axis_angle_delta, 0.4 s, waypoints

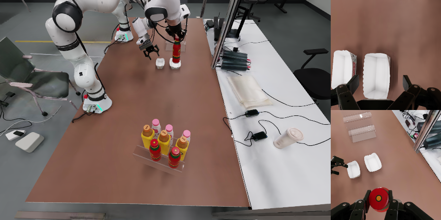R 581 -273 430, 19 50 -84, 93 -36 0, 36. L 388 -3 98, 44 -22 -87, -90 -5 -44, 81. Camera 534 -1246 930, -2 59 -80, 100 4 0

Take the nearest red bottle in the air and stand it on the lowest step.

right position: -3.8 10.3 -6.4; rotation: 0.01 -0.02 1.00 10.6; gripper: 0.0
left position: 6.7 1.5 8.0; rotation: -0.77 0.61 -0.21 21.5; gripper: 8.2
